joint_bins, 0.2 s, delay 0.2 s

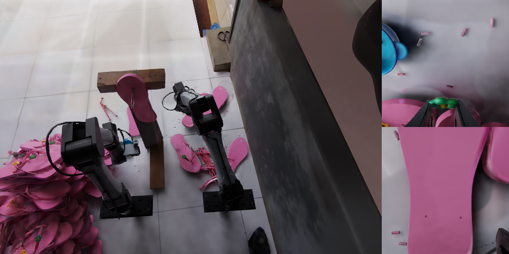R joints 19 150 107 -37 14 48, 497 -79 82, 24 -17 -96, -51 -86 2, 97. L joints 14 110 38 -17 -4 88, 240 280 97, 1 7 -100, -96 -28 -3, 22. Camera -112 -48 1089, 46 -3 -89, -6 -100 0

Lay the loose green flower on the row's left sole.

128 128 128 128 128 128 255 130 139 157 108 132 92 30
